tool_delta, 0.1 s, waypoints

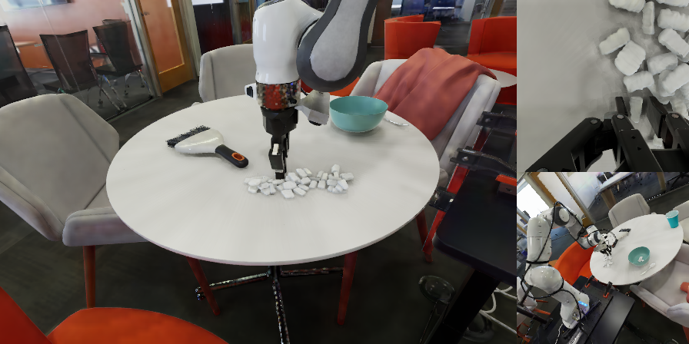R 31 357 536, 2 100 0, -23 0 -97, 27. Camera 371, -4 55 83, 100 7 0

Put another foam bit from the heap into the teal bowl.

R498502502500498500499
